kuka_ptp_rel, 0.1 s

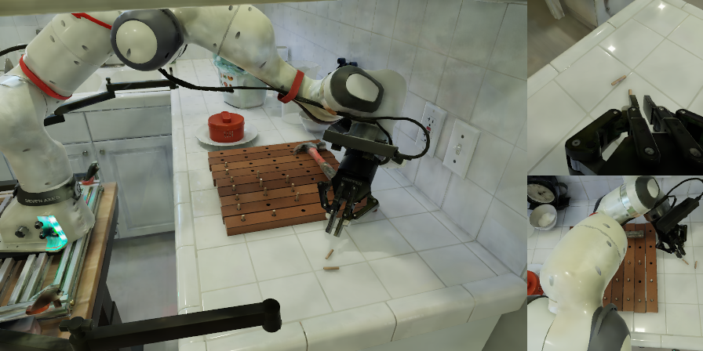R joints -9 53 -7 -65 -31 91 -50, 604 -303 47, -50 -48 -72, -69 73 -1, 15. Camera 344 -796 500, 19 83 -52, 97 -23 0

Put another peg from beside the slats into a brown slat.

PTP_REL {A1 -0.15, A2 -0.42, A3 0.04, A4 -1.29, A5 -0.13, A6 1.03, A7 0.42}
GRIP(14.5)
